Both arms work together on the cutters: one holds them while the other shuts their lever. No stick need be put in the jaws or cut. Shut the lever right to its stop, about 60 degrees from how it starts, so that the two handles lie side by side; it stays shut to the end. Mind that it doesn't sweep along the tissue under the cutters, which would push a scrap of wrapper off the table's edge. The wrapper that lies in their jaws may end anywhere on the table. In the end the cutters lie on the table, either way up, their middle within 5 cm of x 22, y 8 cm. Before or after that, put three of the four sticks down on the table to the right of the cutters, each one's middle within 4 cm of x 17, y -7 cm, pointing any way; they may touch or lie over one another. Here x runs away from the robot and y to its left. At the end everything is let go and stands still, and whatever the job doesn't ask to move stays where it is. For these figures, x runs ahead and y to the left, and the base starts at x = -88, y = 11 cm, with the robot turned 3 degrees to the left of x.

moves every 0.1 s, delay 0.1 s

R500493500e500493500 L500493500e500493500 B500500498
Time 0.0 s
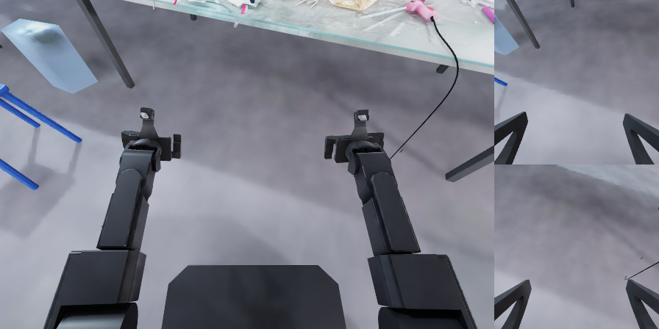C560 R574635345509553584599486498099e579611227 L436635346488554583599517504099e433610228

R501488499e501485499 L501486500e500486500
R501482499e501479499 L501479500e500479500
R501475499e501473499 L501473500e500473500
R501470499e501468499 L501468500e500469500
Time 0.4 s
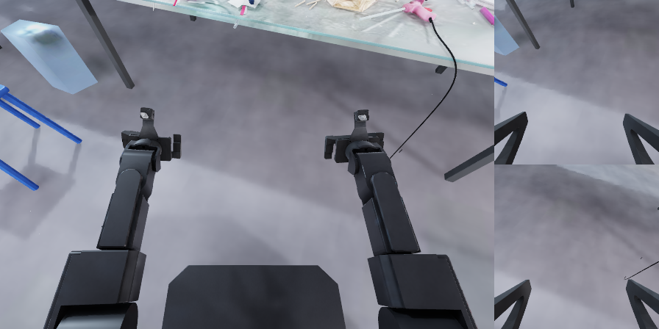C560 R574634345509553584599486498099e579611227 L436634346488554583599517504099e433610228

R501466499e501464499 L500465500e500465500
R501463499e501461499 L500460501e500461500
R500459500e500457499 L500457502e500457500
R500459500e500453499 L501456502e501453500
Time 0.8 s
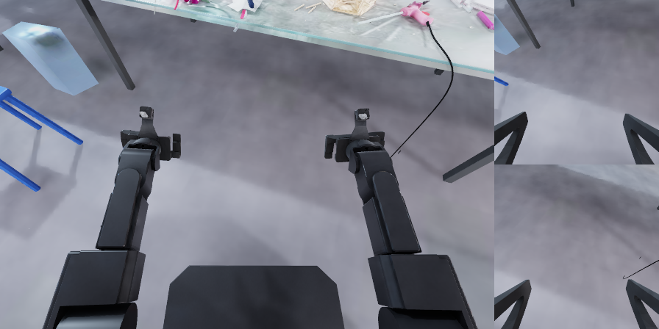C560 R571633348509554584599486498099e577610230 L433633349488555583599517504099e430609232

R501459500e500449499 L502457501e502450500
R502459501e499445499 L503456502e504446500
R502458501e498442499 L503456502e505442500
R501458501e497438499 L503456502e506438500
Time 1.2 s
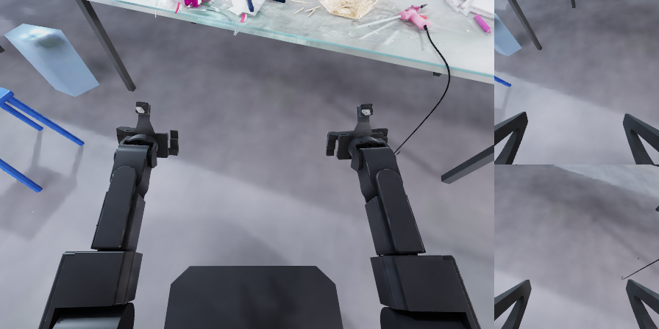C560 R572624351507554584599486500099e581605234 L434624350486555582598517506099e432604233

R500464502e495441499 L503462503e506442500
R501464502e494437499 L503462503e508438500
R501469502e494441499 L503468502e508441499
R501465502e494437499 L503463503e508437499
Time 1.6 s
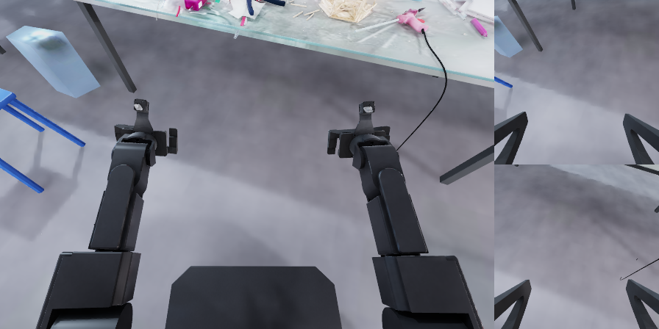C560 R572625346509554584599486498099e579607230 L433625347487555582598517504099e429607231

R501468502e494440499 L502467503e509440499
R501464502e494436499 L502463503e509437499
R502468502e494439499 L502467503e509440499
R501471503e494442499 L502470503e509443499
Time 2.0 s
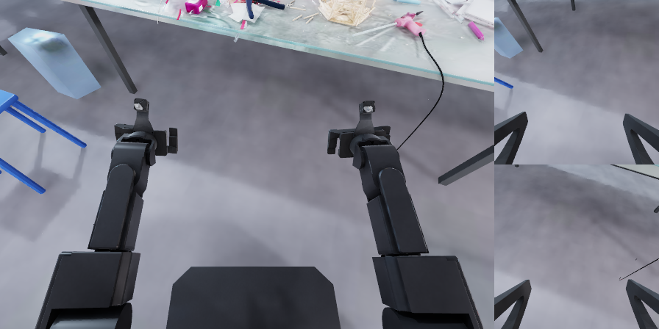C560 R572623349508554584599486499099e581606232 L434623349487555582598517505099e431605233

R502469502e493438499 L502467503e509439499
R501471501e493441499 L502470502e509442499
R502467502e493437499 L502466502e509438499
R502470502e493440499 L502470502e509441499
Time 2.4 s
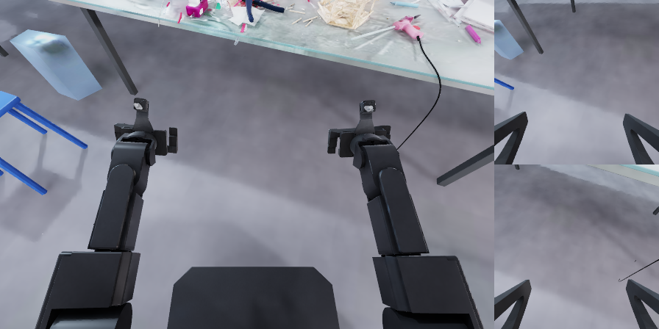C560 R571623350508553584599486499099e579606233 L433623351487555583598517505099e429605234

R502466502e493436499 L502465503e509437499
R502470502e493439499 L502468502e509440499
R502473502e493442499 L502471503e509443499
R502469502e493438499 L502467502e509439499
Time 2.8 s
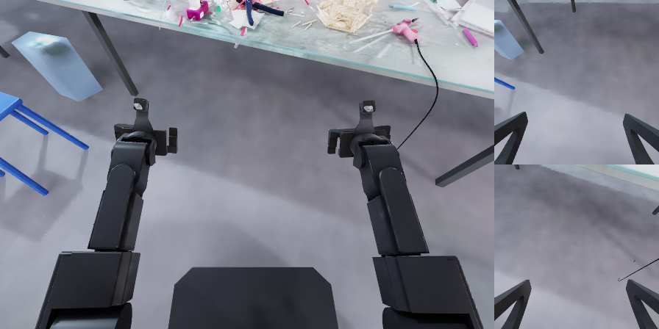C560 R573621351508553584599486499099e581605234 L435621351487555583598517505099e431604234

R502471501e493441499 L502471502e509442499
R502474502e493444499 L502474502e509445499
R502477502e493447499 L502477502e509448499
R501481501e493450499 L501480501e509451499
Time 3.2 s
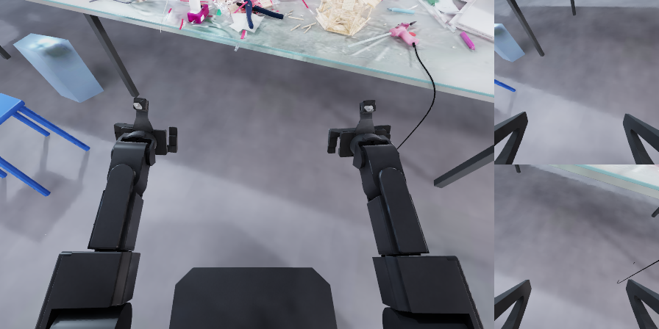C560 R575621348509553585599486498099e583604230 L437620349487554584598517504099e432603232

R501482500e494453499 L501483500e509453499
R502482500e495455499 L501483500e508456499
R501481500e494459499 L501483500e508459499
R500482500e494462499 L502483500e508462499
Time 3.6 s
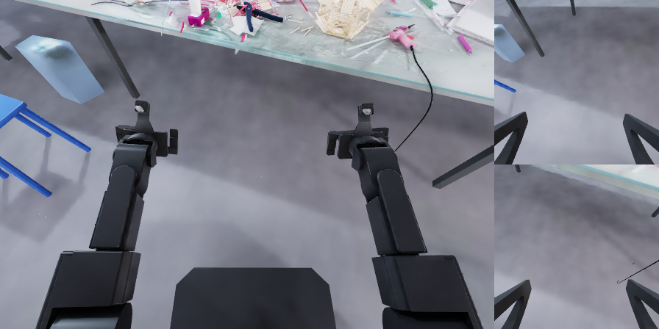C560 R575627352507553584599486500099e584607235 L437626351486554583598517505099e434606234

R501482500e495464499 L501483500e506465499
R499483500e495467499 L499482500e505467499
R499483500e495470499 L498482500e504470499
R498483500e496473499 L499483500e503473499
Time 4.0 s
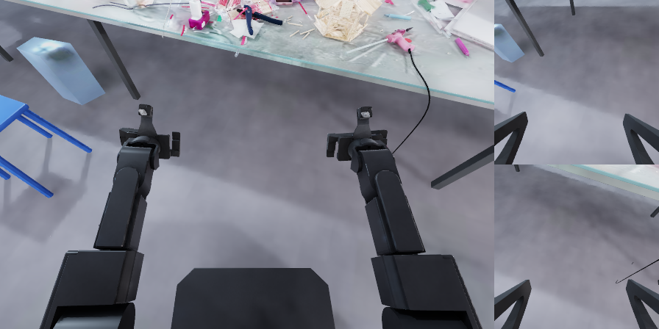C560 R575625345510553584599486497099e580603227 L437625348489554583599517502099e431602231

R499483499e497476499 L500483499e502476499
R500483499e499478499 L500483499e501478499
R500484500e499481499 L500482500e501481500
R500487500e499484499 L500485501e501484500
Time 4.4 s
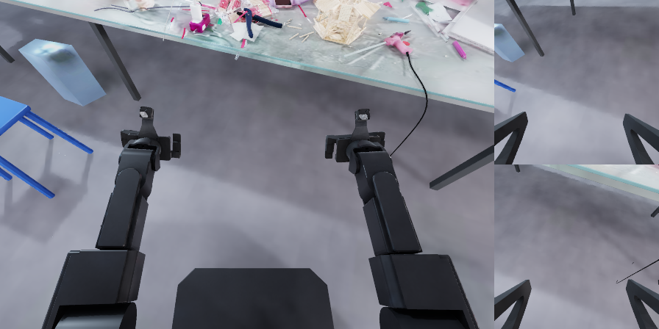C560 R579632350509553584599486499099e585609233 L440632351487554583598517504099e437608234

R500490500e499487499 L500488501e501487500
R500492500e499490499 L500491500e501490500
R499495500 L500495500
R499497500 L500497501
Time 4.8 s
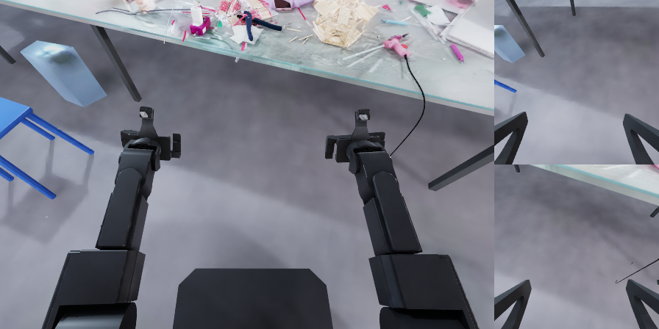C559 R574626346509553584599486498099e579602229 L435625348488554583598517504099e432601230

L500497501
L500498501
L500498501
L500498500
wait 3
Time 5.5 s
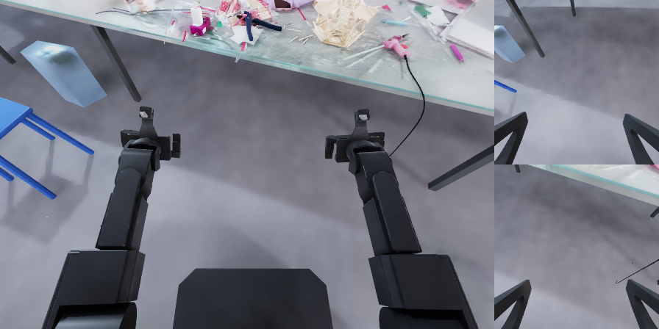C559 R574626346509553584599486498099e579602229 L435625348488554583598517504099e432601230

hold
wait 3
R490493499501498501460 L509488501497499498460
R480488498502495502460 L518477501494499496460
R471483497503493503460 L527463506497499495460
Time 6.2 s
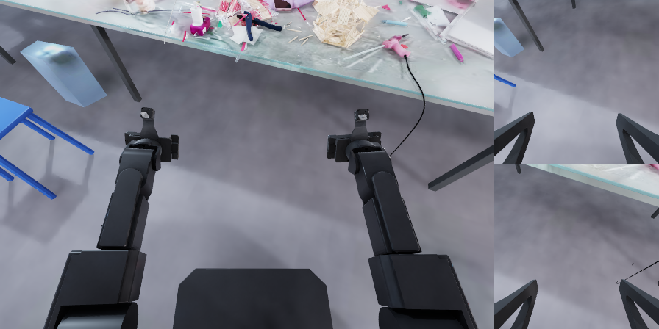C559 R571624347507552585599487500064e578602228 L438626346488562578599515504064e434602232

R467483494503492503460 L529454510499499495478
R466484493503492504460 L530457508497500495494
R476490494502495503467 L523469505499501497500
R476489495502495503486 L522469506500500497500
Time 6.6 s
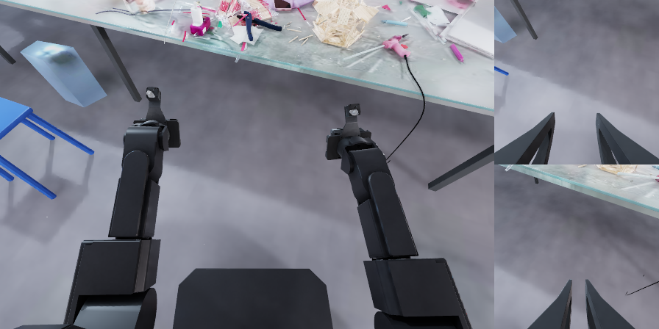C559 R562618346498548588599489508007e577603228 L446615347490567574599509506042e440602237

R471488494502493503500 L524470502495499496500
R465484493503492504500 L533461506496500495500
R475489494502494503500 L524466508501501497500
R474489493501494503500 L518473506501501497500
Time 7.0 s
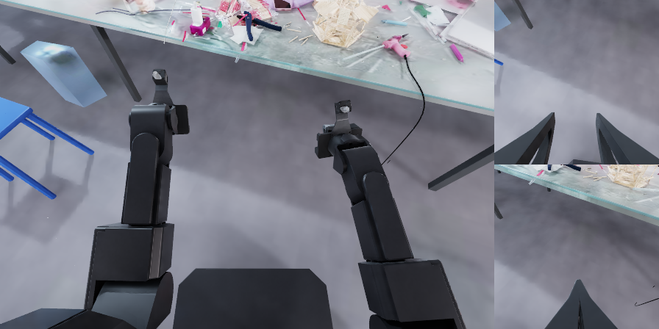C559 R552613345490545589598491515000e575603228 L454606348491573568600504508042e445602243

R470486493502493503500 L516479500497500497500e501494516
R463483493503492504500 L520476502498500497500e502493518
R462483492503491505500 L515477506
R463482493503491505500 L507487504
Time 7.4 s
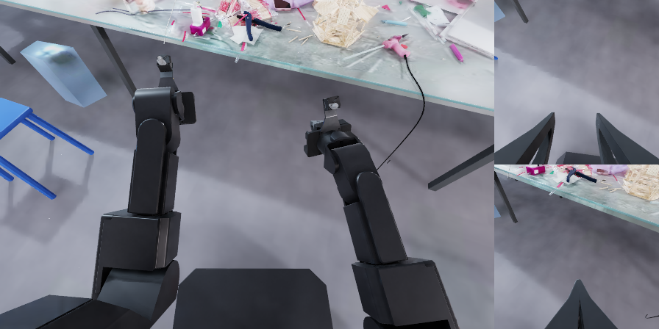C559 R542608344481541589597494523000e572604228 L459600348493576564600501509042e447601249

R467482493503492504500 L504495500
R465480494503492504500 L504495499
R464479495504491504500 L504496499
R464479495504491504500 L503496500e491497503
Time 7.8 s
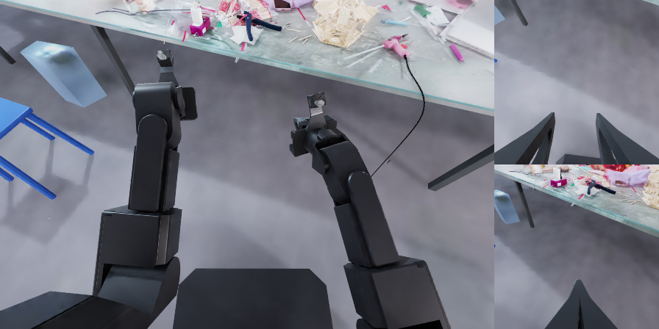C559 R529602342470537588594496533000e570604229 L459598349494576565600501509042e447600250

R467478497504492504500 L502497500e489496503
R470477499504493504500 L500498500
R474478500504494503500 L497497500
R478481500503495503500e502497512 L498498500
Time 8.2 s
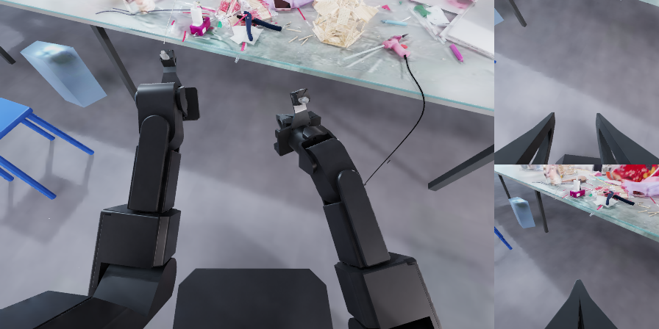C559 R518597340461532586591498542000e567604230 L461598349494575565600501508042e446600250

R483485500502496503500e505497511 L498498500
R486487499503496501500 L499498501
R492489500502497501500
R492491500502497500500 L501498501
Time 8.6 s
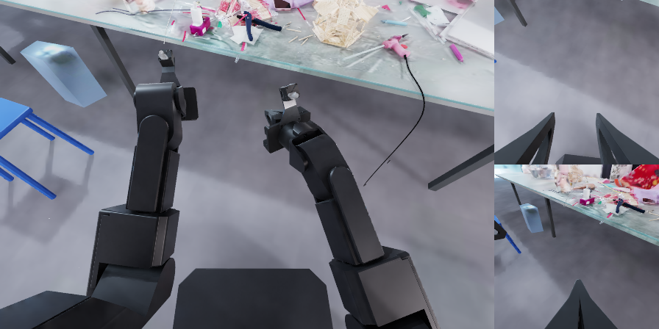C559 R511593340456529585589500546000e566604233 L460598349494575565600500509042e445600250

R492489500502497501500 L501498501e493497503
R492490500502497501500 Le492497503
R492490500
R492490500e507496510
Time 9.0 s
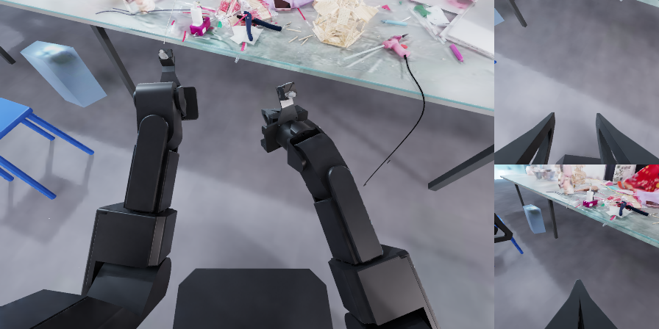C559 R509592339454528584588500548000e566604234 L460598349494575566600501508042e443599251

R493491500e508496509
R495492500502497500500
R503496501
R503497501
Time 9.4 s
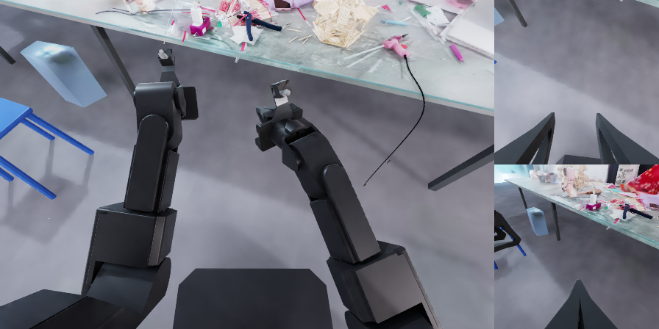C559 R506590339452526584587501549000e566604235 L460598349494575566600500508042e443599251

R502496501
R502496501
R501496501
R500497500
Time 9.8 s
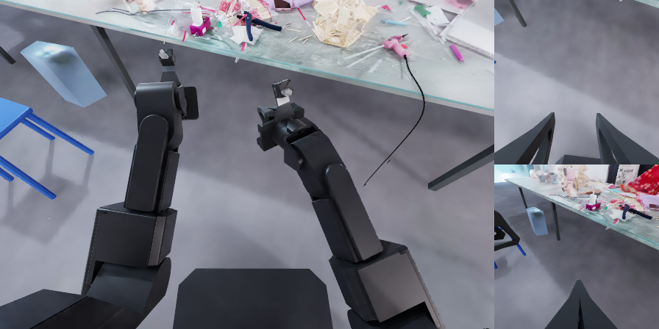C559 R507590340452526584587500549000e568603236 L460598349494575566600500508042e443599251

R499497500
hold
R501498500
hold
hold
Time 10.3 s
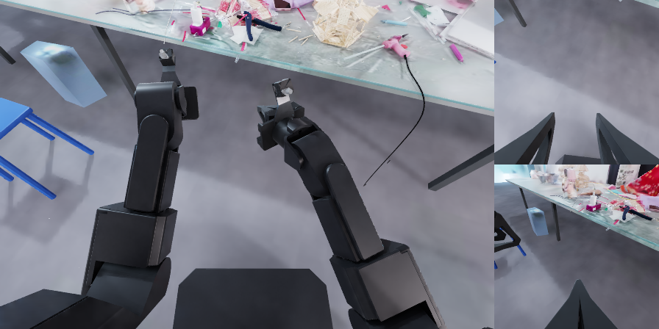C559 R507590340452526584587500550000e568603236 L461598349494575566600500508042e443599251

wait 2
B505498500
B509497500
B514495500
B517493500
B519492500
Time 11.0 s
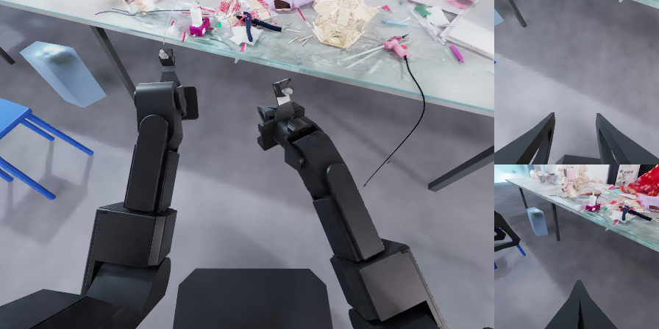C560 R507591343452526584586500550000e568605240 L460599352494575566600500509042e443601254

B519492500
B519492500
B519492500
B519492500
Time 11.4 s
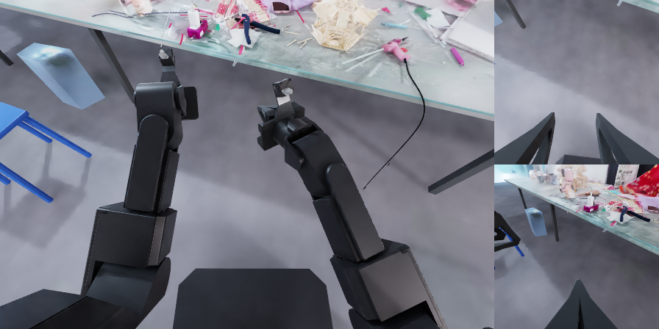C560 R507593343451526583586500550000e569607240 L460601352494575566600500509042e444603254

B519492500
B519492500
B520492500
B520492500
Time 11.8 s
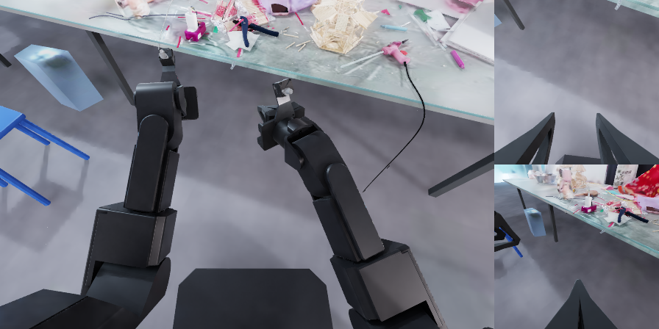C560 R508594342452526584587500550000e569608239 L461603351494575566600500508042e444604253

B520492500
B519492500
B519492500
B519492500
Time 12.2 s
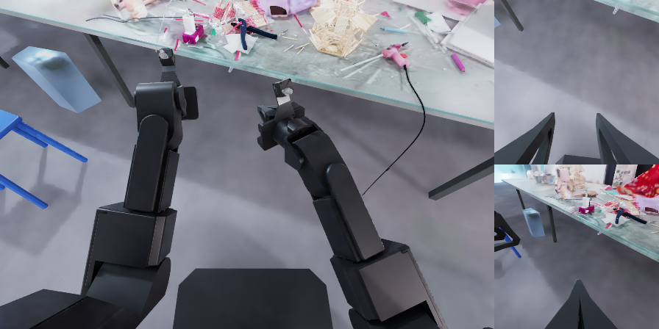C560 R509597343451526583586500550000e570610240 L462605352494575566600500509042e445606254

B519492500
B519492500
B519492500
B519492500
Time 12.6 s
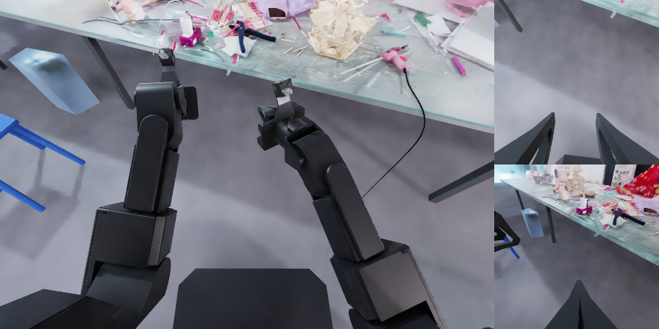C560 R509594347453526584587500549000e569608243 L463603356495575566600500507042e444604259

B519492500
B519492500
B519492500
B519493500
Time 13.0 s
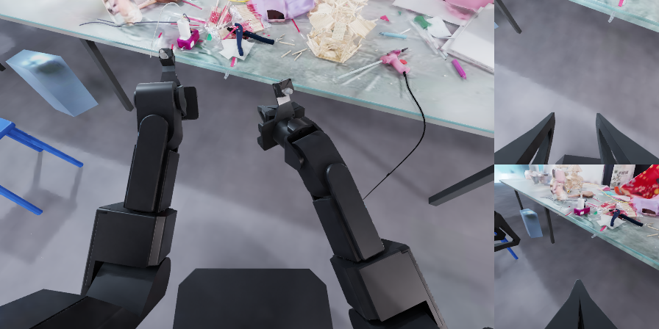C560 R508594342452526584587500550000e569607239 L461602351494575566600500509042e444604253

B519493500
B519493500
B519492500
B519492500
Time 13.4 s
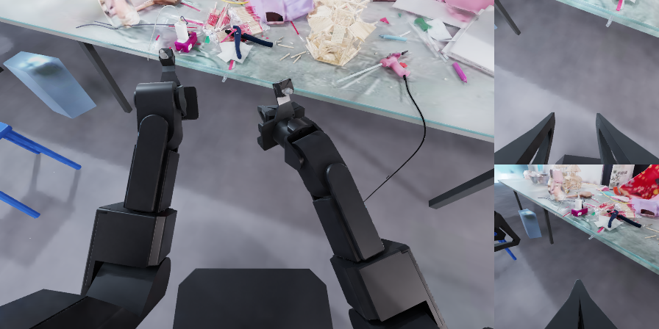C559 R505594344451526583586500550000e566608241 L458602353494575566600500509042e441604255

B519492500
B520492500
B520492500
B520492500
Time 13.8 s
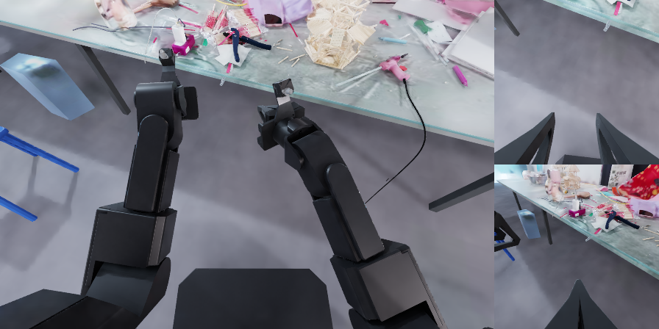C560 R508594343451526583586500550000e570608240 L461603352494575566600500509042e445604254

B519492500
B519492500
B519492500
B519492500
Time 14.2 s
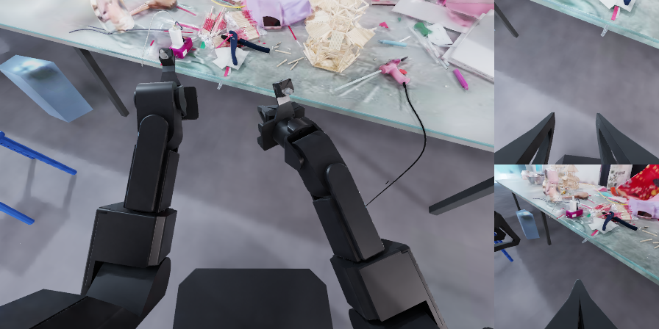C560 R504595340452526584587500550000e565608236 L458603349494575566600500508042e440604251

B519492500
B519492500
B519492500
B519492500
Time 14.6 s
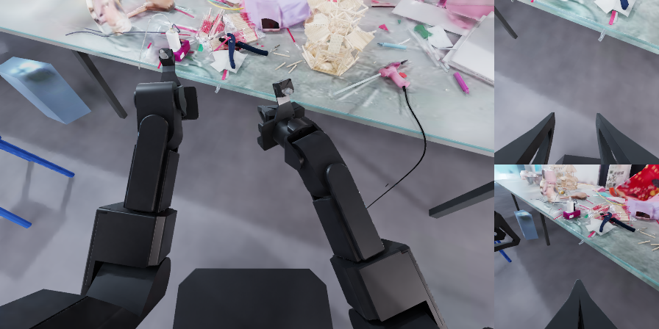C560 R508594343451526583586500551000e570607240 L461602351493575566600500510042e445603253

B519492500
B519492500
B519492500
B519492500
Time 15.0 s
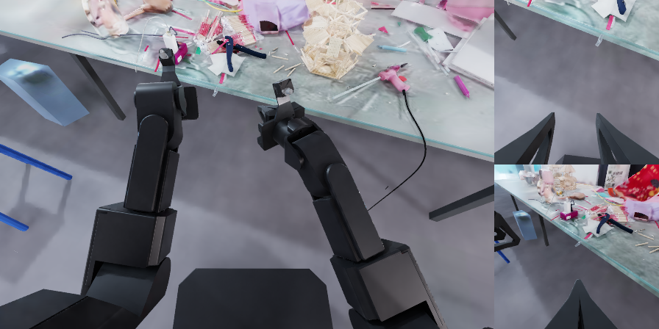C560 R509595343452526584587500550000e570609240 L462604352494575566600500509042e445605254

B519492500
B519492500
B519492500
B520492500
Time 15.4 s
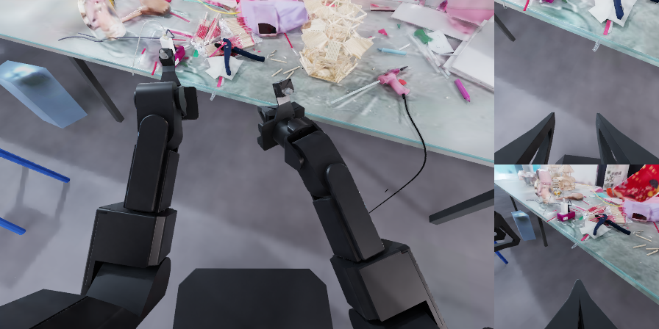C560 R507593343452526584587500549000e568607240 L460601353495575566600500508042e443603255

B520492500
B520492500
B519492500
B519492500
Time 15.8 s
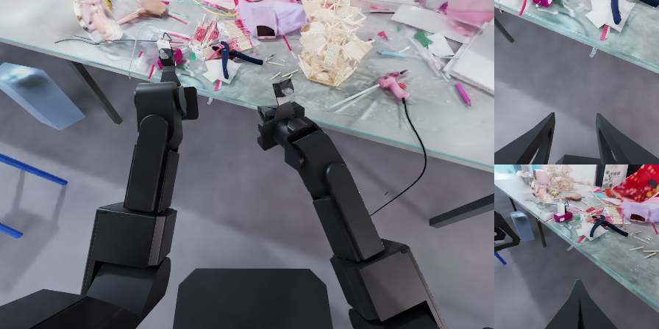C560 R508595348453526584587500549000e568609244 L462603357495575566600500507042e443605260

B519492500
B519492500
B519492500
B519492500
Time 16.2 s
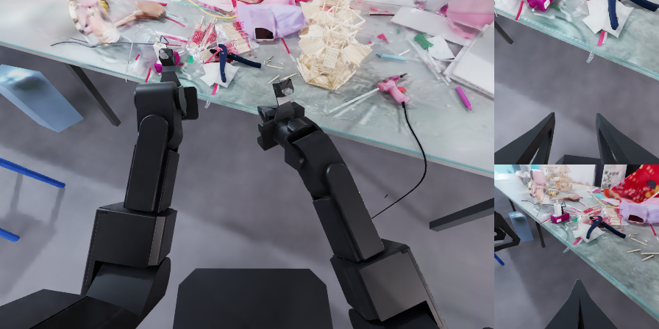C559 R509593344453526584587500549000e568607240 L462601354495575566600500507042e443603257

B519492500
B519492500
B519492500
B519492500
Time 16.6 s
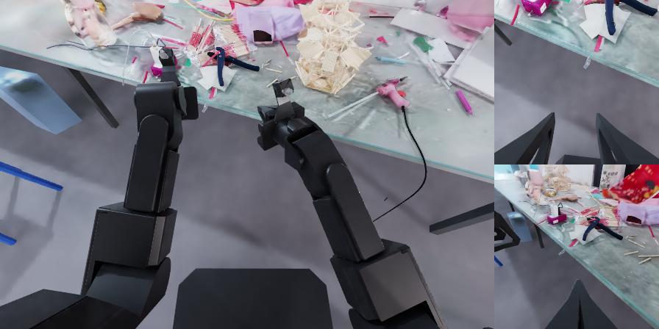C560 R507593344452526584587500550000e568606241 L460601354494575566600500508042e443602256

B519492500
B519493500
B519493500
B519492500
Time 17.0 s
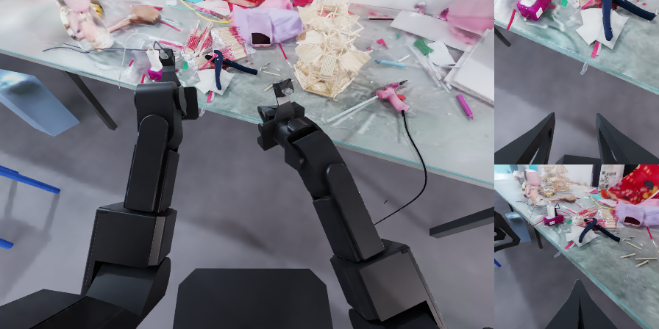C560 R505594342452526584587500550000e567608239 L458603351494575566600500509042e441604253

B519492500
B520492500
B520492500
B520492500
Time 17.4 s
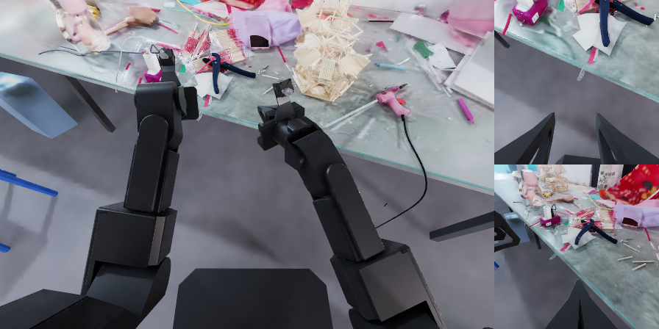C560 R507596342452526584587500550000e568609239 L460604351494575566600500508042e443605253

B519492500
B519492500
B519492500
B519492500
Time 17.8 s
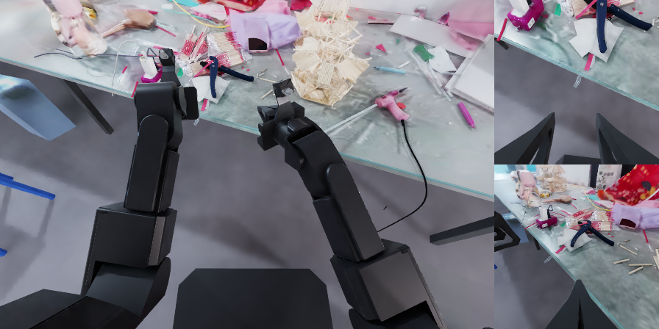C560 R506595345452526584587500550000e567609241 L460603354494575566600500508042e442605256

B519492500
B519492500
B519492500
B519492500
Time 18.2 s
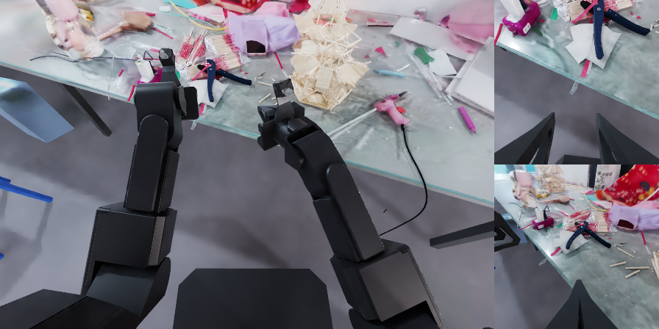C560 R506595345451526583586500551000e568609242 L459603354494575566600500509042e442605256

B519492500
B519492500
B519492500
B519492500
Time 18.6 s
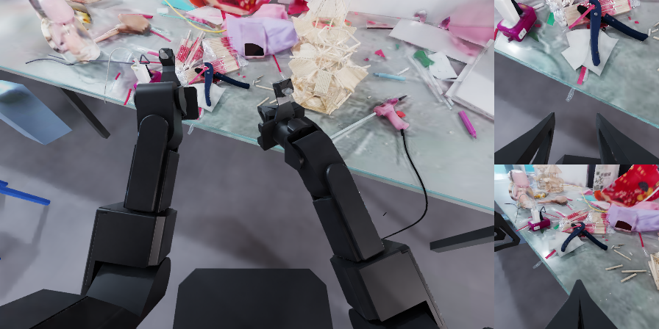C560 R505594339452526584587500550000e566608236 L458602349494575566600500509042e441604251

B519492500
B519492500
B519492500
B520492500
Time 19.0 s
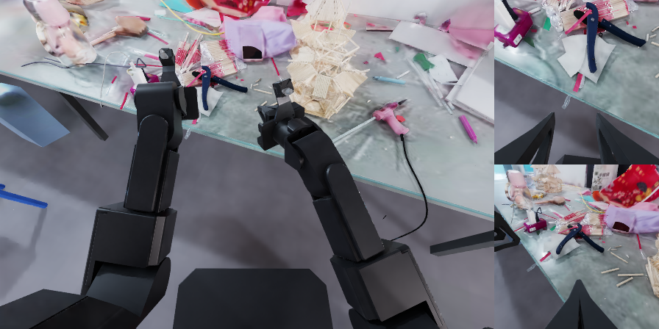C560 R504591346452526584587500549000e564605242 L457599355494575566600500508042e439601257

B520492500
B520492500
B519492500
B519492500
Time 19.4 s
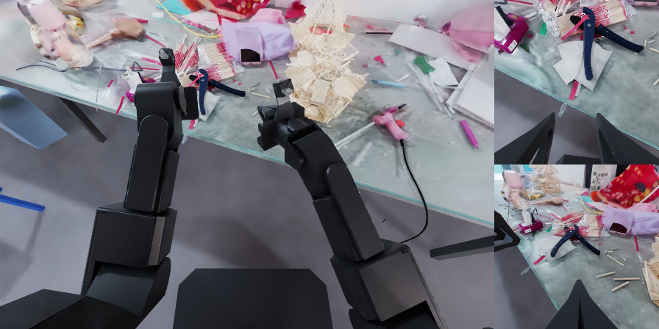C561 R510595341450526583586500552000e573609239 L463603349493575566599500511042e448605250

B519492500
B519493500
B519493500
B519492500
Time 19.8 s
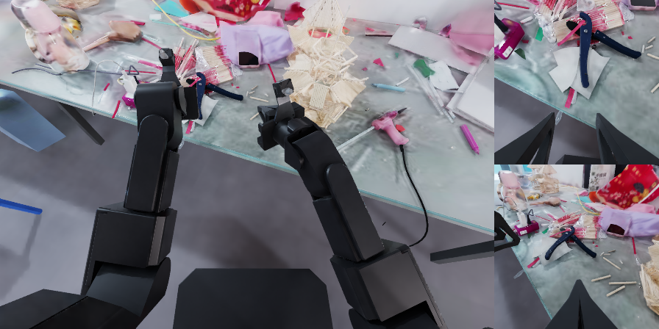C560 R507599342452526584587500550000e568613238 L460607351494575566600500508042e442609253

B519492500
B519492500
B515494500
B510496500
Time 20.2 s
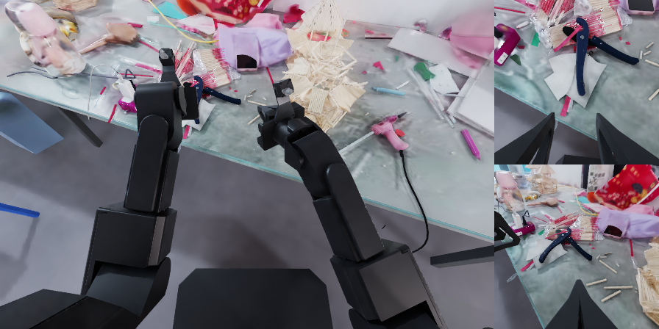C560 R507595339452526584587500550000e568609236 L460604348494575566600500508042e442605250

B506497500
hold
hold
hold
